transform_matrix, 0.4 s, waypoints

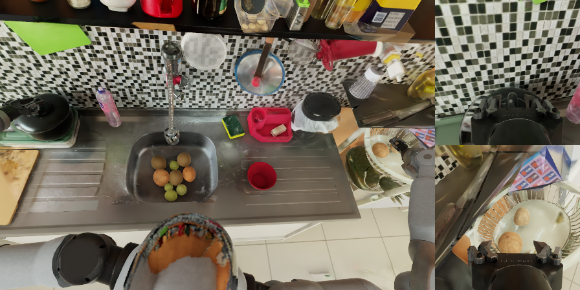R 655 -702 307, 65 -27 -71, -62 -73 -29, 82. L 460 725 302, 85 9 -53, 11 -99 0, 46. Camera -2 -3 1113, 50 2 -87, 23 -97 11
right matrix: 0.438 -0.616 0.654 0.655 -0.624 -0.733 -0.272 -0.702 0.647 -0.289 -0.705 0.307; gripper: 0.082
left matrix: 0.524 0.107 0.845 0.460 0.059 -0.994 0.089 0.725 0.850 0.003 -0.527 0.302; gripper: 0.046

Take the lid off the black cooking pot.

right matrix: 0.439 -0.616 0.655 0.655 -0.623 -0.733 -0.272 -0.702 0.648 -0.288 -0.705 0.307; gripper: 0.083
left matrix: 0.531 0.100 0.841 0.459 0.057 -0.995 0.082 0.725 0.845 0.005 -0.534 0.302; gripper: 0.000
